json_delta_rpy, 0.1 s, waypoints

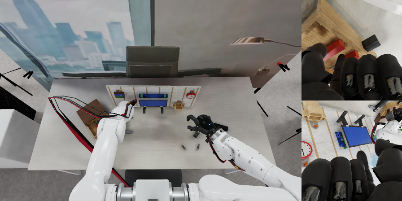R 358 -206 279, 5 85 -52, -99 -2 -14, 23, tips -18 -132 192, -8 -160 191, -19 -118 105, -9 -115 98, 5 -116 88. L 457 332 30, 27 20 -94, -60 80 0, 27, tips -20 137 200, -13 167 193, -13 122 113, 1 121 103, 13 122 91. Camera 22 -5 1233, 45 1 -89, -2 -100 -2

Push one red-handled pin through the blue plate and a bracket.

{"right": {"position": {"x": 0.1, "y": 0.0, "z": 0.0}, "rotation": {"roll": -0.1, "pitch": -0.3, "yaw": 0.2}, "grip": 0.26, "thumb": {"thumb_x": 1.3, "thumb_y": -0.6, "thumb_z": -0.5}, "index": {"index_x": 0.7, "index_y": 1.4, "index_z": -0.9}}, "left": {"position": {"x": 0.2, "y": 0.9, "z": -7.9}, "rotation": {"roll": 0.1, "pitch": 0.0, "yaw": 0.7}, "grip": 0.31, "thumb": {"thumb_x": 1.1, "thumb_y": 1.0, "thumb_z": -0.4}, "index": {"index_x": 0.7, "index_y": -1.0, "index_z": -0.6}, "ring": {"ring_x": -0.1, "ring_y": 0.1, "ring_z": -0.2}, "little": {"little_x": -0.1, "little_y": 0.1, "little_z": -0.1}}}
